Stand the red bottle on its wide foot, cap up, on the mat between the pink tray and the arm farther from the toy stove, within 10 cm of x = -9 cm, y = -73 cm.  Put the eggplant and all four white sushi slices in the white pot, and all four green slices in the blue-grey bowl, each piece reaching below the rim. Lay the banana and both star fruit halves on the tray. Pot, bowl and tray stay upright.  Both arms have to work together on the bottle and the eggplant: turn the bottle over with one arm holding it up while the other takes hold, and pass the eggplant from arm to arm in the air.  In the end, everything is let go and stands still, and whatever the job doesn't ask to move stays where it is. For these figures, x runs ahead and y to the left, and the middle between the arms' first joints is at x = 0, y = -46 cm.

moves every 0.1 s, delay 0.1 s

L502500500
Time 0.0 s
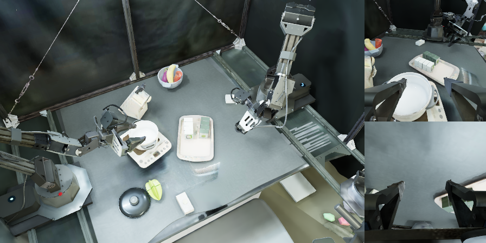C551 R558741439469589533431503428063 L461717414580530551445507583062

L506500501498500500500
L512499502495501501500
L521496504492501501500
L529494506489500501500
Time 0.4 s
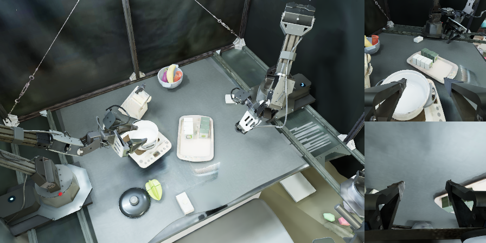C551 R558741439469589533431503428063 L463718413580535548446509584062

L534494509487499502500
L538494510485499502500
L541495511483498503500
L543496513483498505500
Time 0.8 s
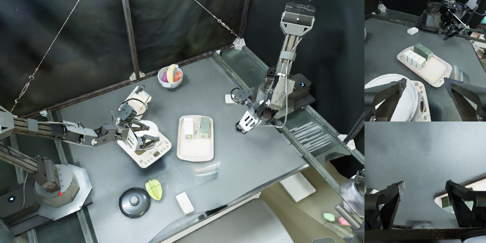C551 R558741439469589533431503428063 L474719415579546541446520581062

L544498514481497506500
L543499516480495507500
L542499518480494508500
L540500520482493509500
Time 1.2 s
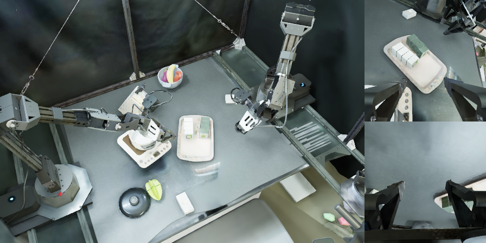C551 R558741439469589533431503428063 L489722418572563530440534573062

L538501522482492511500
L534503523483491512500
L529503524483489512500
L525504525484488513500
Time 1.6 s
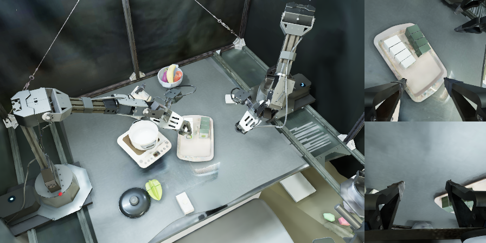C551 R558741439469589533431503428063 L501728423557580519428538557062

L521503526486487513500
L516503526488486514500
L512502526489485514500
L508501526490485513500
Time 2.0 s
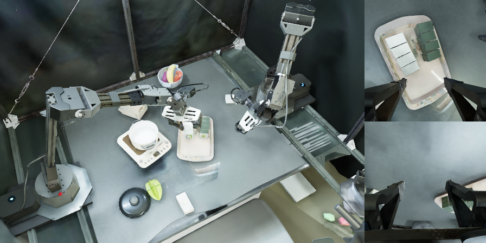C551 R558741439469589533431503428063 L508735430537592510413531538062

L504500525492484513500
L501499524494484512500
L499497522495485511500
L497495520496486510500
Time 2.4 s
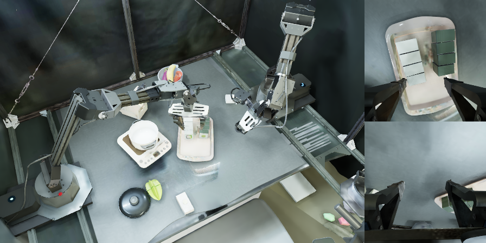C551 R558741439469589533431503428063 L508741436517599503403516518062

L496493518497487509500
L496490517499488507500
L496489514500490505500
L497488512500492503500
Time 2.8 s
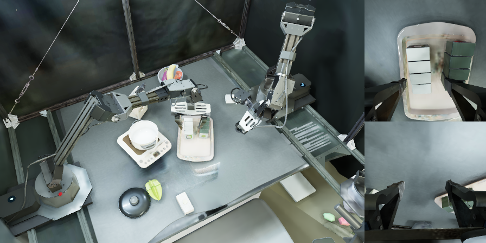C551 R558741439469589533431503428063 L507745440502600499400502504062

L499486510501494501500
L499486510502496499500
L499486510502497498500
L500485509502497498500
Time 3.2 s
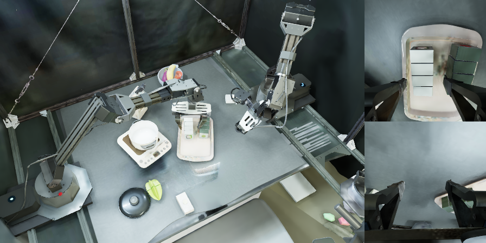C551 R558741439469589533431503428063 L506745440498600499400498500062

L501484508502498497500
L502483507502498497500
L502484506502498497500
L502485505502499497500
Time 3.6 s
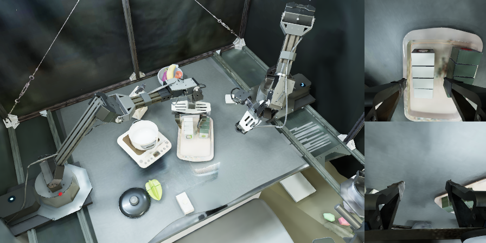C551 R558741439469589533431503428063 L506745442498600499400498499062

L502487503
L501491501
L500495500
hold
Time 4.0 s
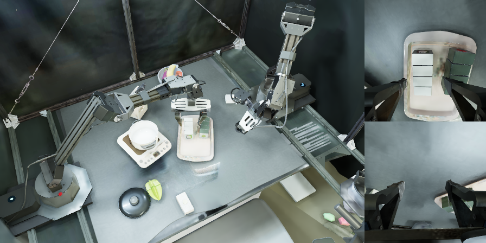C551 R558741439469589533431503428063 L506742442500600500400500498062

hold
L499502500
hold
L499502499
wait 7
L499508501500500500494
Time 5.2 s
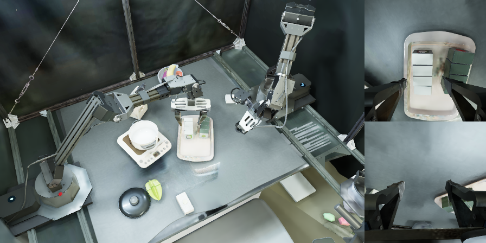C551 R558741439469589533431503428063 L506742442500600500400500498062

L497514503500501500494
L497516504
L497511504
L499510502
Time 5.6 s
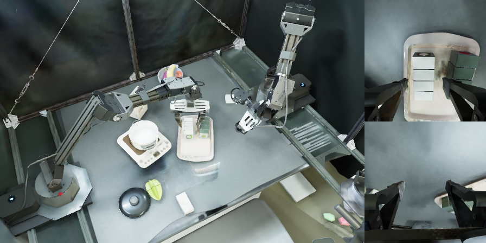C551 R558741439469589533431503428063 L505745443501600501400501498057

L500511500
L500514499
L499515499
L499516499
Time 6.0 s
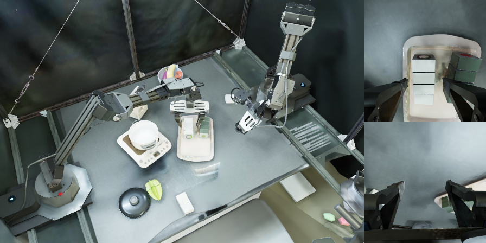C551 R558741439469589533431503428063 L505747444502600501400502498057

L499517499
L499516499
L499514499
L498513499
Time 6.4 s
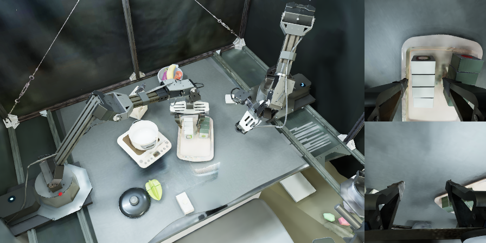C551 R558741439469589533431503428063 L506748444502600501400502498057

L498512499
L498512498499501503500
L498512499
L499508498
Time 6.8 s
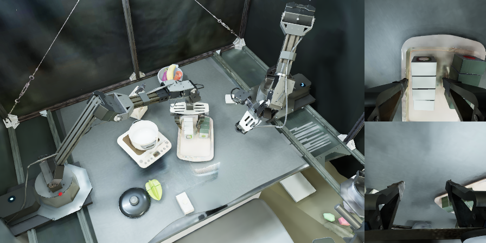C551 R558741439469589533431503428063 L505750444501600501400501498057

L501503499
L502501500
L502500499
L502499499
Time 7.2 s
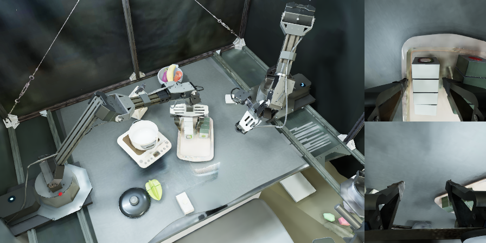C551 R558741439469589533431503428063 L505752444500600500400500499057

L502498500
L502498500
L502499500
hold
hold
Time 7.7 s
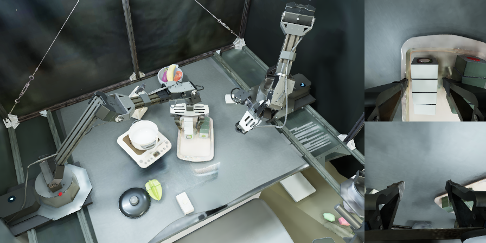C551 R558741439469589533431503428063 L505751444500600501400500499057

hold
L500500500499500500460
L500500500499500500460
L500500499500500500460
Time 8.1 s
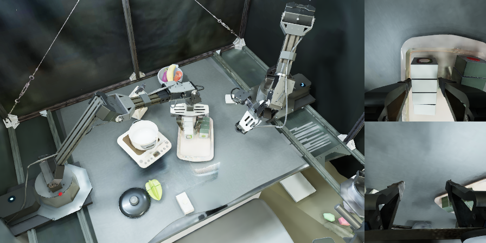C551 R558741439469589533431503428063 L505751444500600500400500499039

L500500500500500500466
L500500499500500500466
L499500500500500500466
L498481499
L497463499
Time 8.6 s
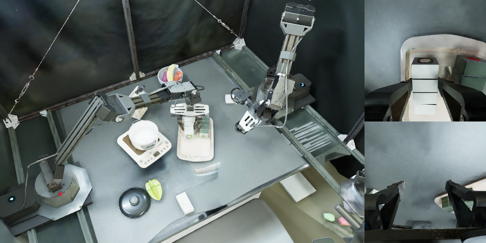C551 R558741439469589533431503428063 L505751444499600500400499499036

L493447497
L492436497501500497490
L483439493502500497490
L474445491502500497490
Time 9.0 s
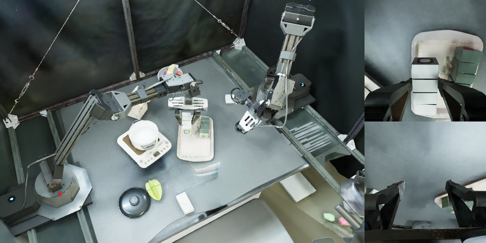C551 R558741439469589533431503428063 L502738442498600499400498499036

L464462488
L459478488
L464488490
L464493490
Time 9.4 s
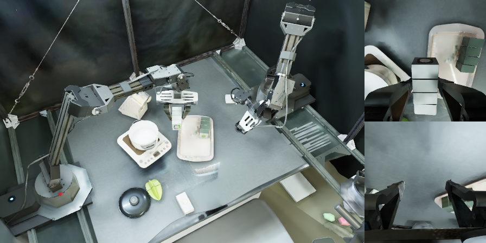C551 R558741439469589533431503428063 L491727437500600500400500499036

L461497488
L465497489
L464499489
L463500489
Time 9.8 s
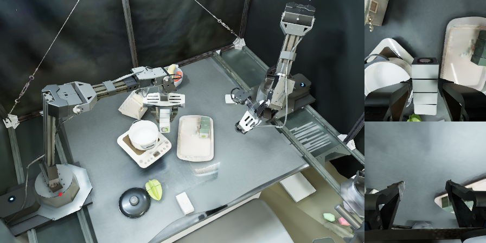C551 R558741439469589533431503428063 L480726433500600500400500499036

L465500489
L476500494
L481501495
L481502495
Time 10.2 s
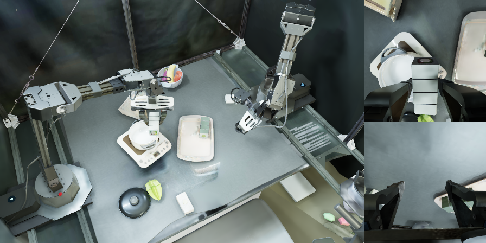C551 R558741439469589533431503428063 L471725430501600500400501499036

L481502495
L483502496
L485501497
L487501497
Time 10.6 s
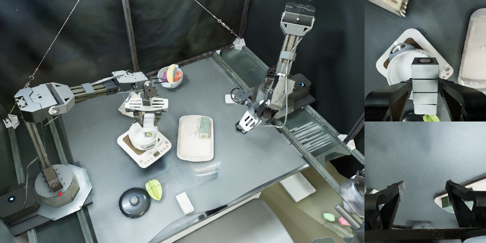C551 R558741439469589533431503428063 L466725428501600500400501499036

L487502497
L488502498
L488502498
L490502498
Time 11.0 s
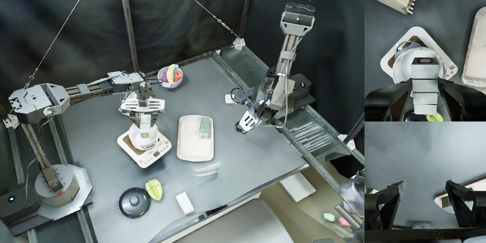C551 R558741439469589533431503428063 L463725427501600501400501499036

L492502499
L495502500
L495502501
L496502501
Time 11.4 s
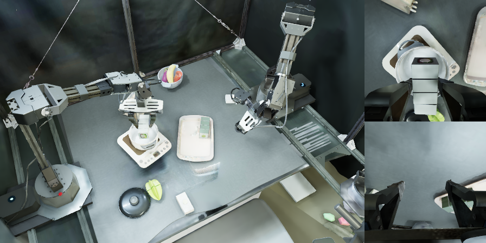C551 R558741439469589533431503428063 L462725426501600501400501499036

L496502501
L496502500
L498501500
hold
hold
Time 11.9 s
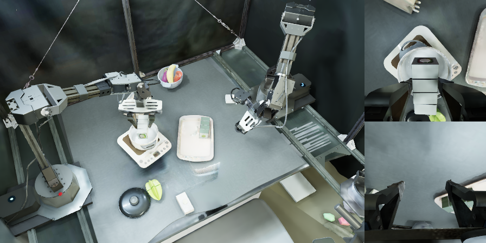C551 R558741439469589533431503428063 L461726426500600500400500499036

hold
R499500500500501500500
R496500500498505500500
R490500500496510500500
R483500501494517500500
R477499501491523501500
R471498502489527502500
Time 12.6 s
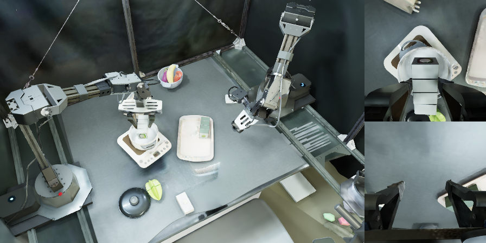C551 R555742440474591533422501438063 L461726426500600500400500499036

R465497504488531503500
R458496507487534504500
R453495512485537504500
R449494518485540506500
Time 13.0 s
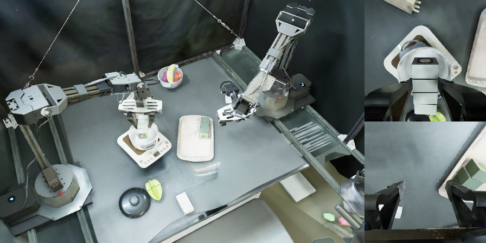C551 R543742443484595528404492472063 L461726426500600500400500499036

R445492525485542507500
R443490532485542509500
R442488541485543510500
R443486549486544511500
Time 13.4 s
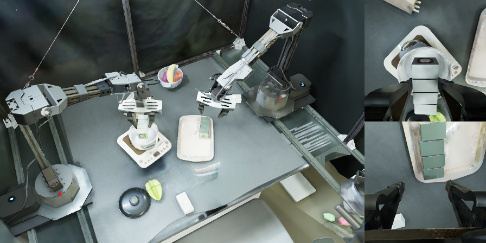C551 R525740454488598518405484525063 L461726426500600500400500499036

R446485556487543512500
R450484561488541513500
R455483566489539513500
R461482568491537513500
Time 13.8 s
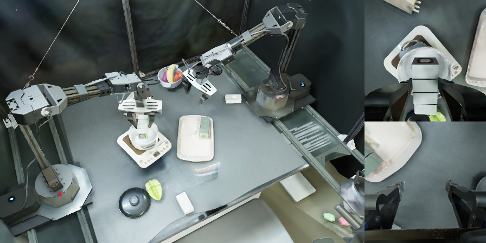C551 R508736475483598511433481572063 L461726426500600500400500499036

R469482567492535513500
R476482564493531512500
R481483558495526511500
R486485549496522510500
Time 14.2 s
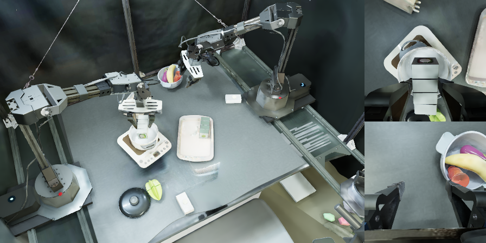C551 R499732498475596510470482594063 L461726426500600500400500499036

R489487537497516508500
R491488524499510506500
R493491512500505504500
R494492505500502503500
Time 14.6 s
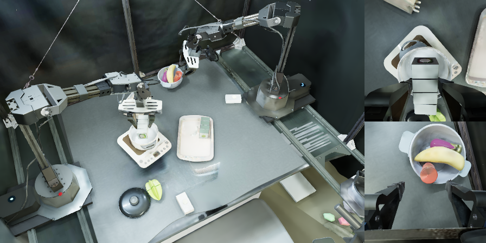C551 R497730510471595512488484598063 L461726426500600500400500499036

R495493503
R495493503
R495493503
R495493504
R497494503
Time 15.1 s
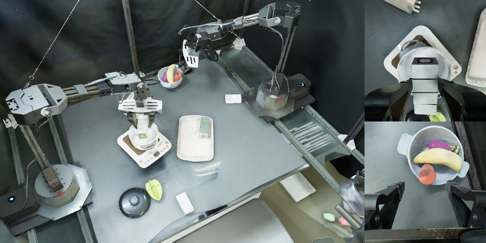C551 R497729510471595512489484598063 L461726426500600500400500499036

R499496502
R499497501
R499497500
R499498500
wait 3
R500505498497498502491 L500506500
R499510497494497504491 L499512498
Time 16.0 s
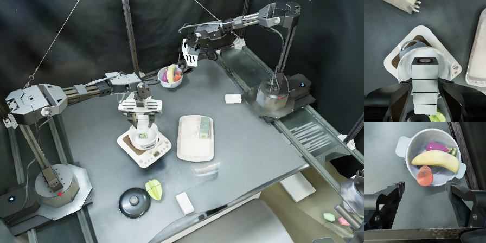C551 R496728511469594512490484598061 L461726426500600500400500499036

R500513497493497504495 L499513498
R502516498495499502500 L499514499
R502517498497500500500 L499515499
R503519498 L499516499
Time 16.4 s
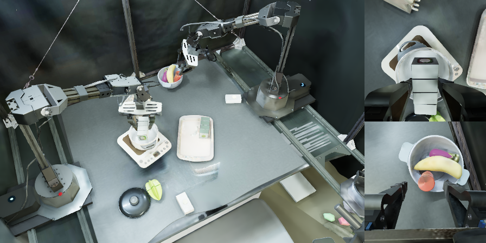C551 R494730510463593506488489599055 L461729426501600501400502499036

R503518498 L498516499
R503518498499499497500 L498516499
R503515498499499497500 L499513499
R504514498499499497500 L499512499
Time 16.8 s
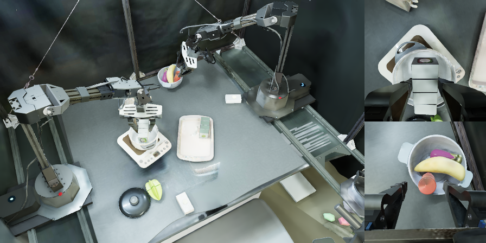C551 R493732510463593505487490599055 L461732426502600501400502499036

R503513498 L499511499
R503512498 L498512499
R503512498 L498511499
R503512498 L498511499
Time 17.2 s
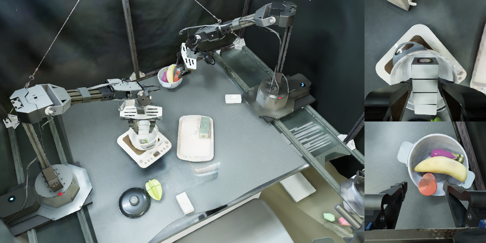C551 R493734510463593505487490599055 L461735426502600501400502499036

R503512498 L498511499
R503511498 L498510499
R503511498 L498509499
R503511498 L498509499
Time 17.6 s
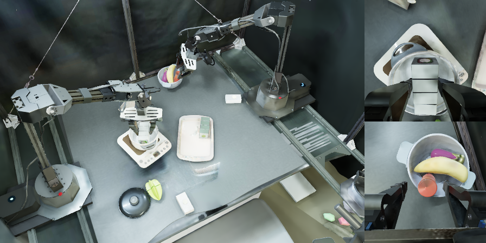C551 R493735510463593505487490599055 L461736426502600501400502499036

R503511498 L498509499
R504510497 L498509499
R504510497 L498508499
R504511498 L498509499
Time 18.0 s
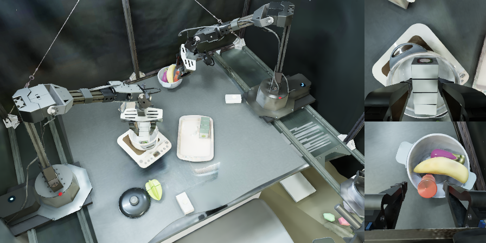C551 R492736511463593505487490599055 L461738426502600501400502499036

R504512497 L498509499
R504512497 L498509499
R504511498 L498509499
R504512497 L498508498
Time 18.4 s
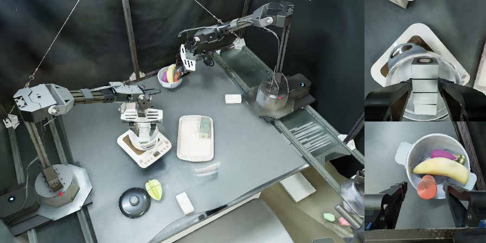C551 R492736511463593505487490599055 L461739426502600501400502499036

R504512497 L497508499
R504511497 L498507499
R504510496 L498507498
R505509497 L498506499
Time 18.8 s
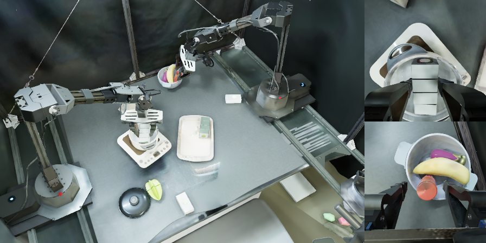C551 R492737511463593505487490599055 L461740426502600501400502499036

R505509497 L498506499
R505509497 L498505499
R504507497 L498505498
R502504498 L498504499
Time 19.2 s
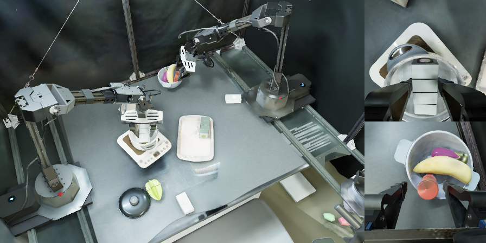C551 R492738511464593504487490599055 L461740426501600501400501499036

R501502499 L499503499
hold
hold
hold
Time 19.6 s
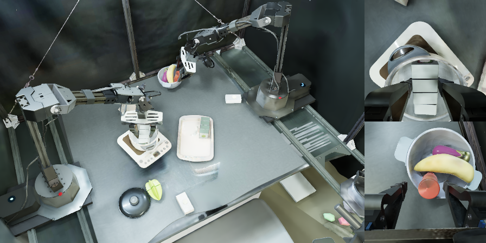C551 R493739510465594504487491599055 L461741426500600500400500499036

hold
R500500499500500500460 L500500500500500500514
R500500499500500500460 L500500500500500500512
R500500500500500500460 L500500500500500500509
R500500500500500500468
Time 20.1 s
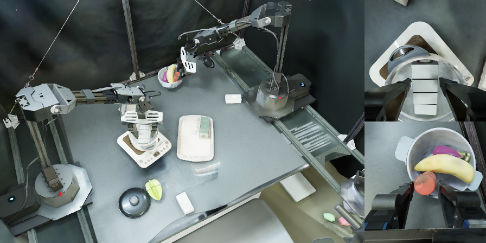C551 R493739510465594504487491599032 L461741426500600501400500499046

R500500500500500500468
R500500500500500500468
R501494500 L500494500
R502488499 L500489500
R503483499 L501485500
R502478499 L503480502
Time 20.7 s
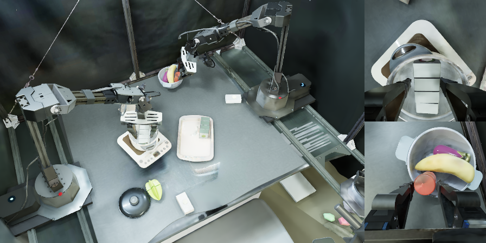C551 R494739510466594504486491599032 L460741425499600499400499499046

R501476500 L505477503
R500475500 L505476503
R498476501 L505478503
R497478500502499505490 L506478504502500496500
